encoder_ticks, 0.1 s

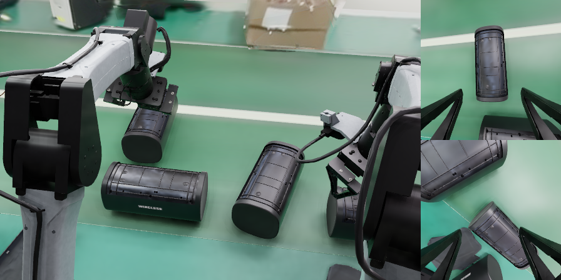R joints -13 110 97 -69 -10 -60, 391 -243 135, 17 13 -98, 73 -68 4, 98. L joints 0 124 116 -51 -6 4, 542 196 152, 51 11 -86, -1 -99 -13, 98. Camera -138 -52 647, 76 11 -64, 14 -99 0
1902,3295,3150,1262,1940,1368,98,2047,3464,3362,1470,1977,2091,98

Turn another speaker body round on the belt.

1928,3269,3118,1306,1943,1494,98,2041,3560,3469,1479,1949,2082,98
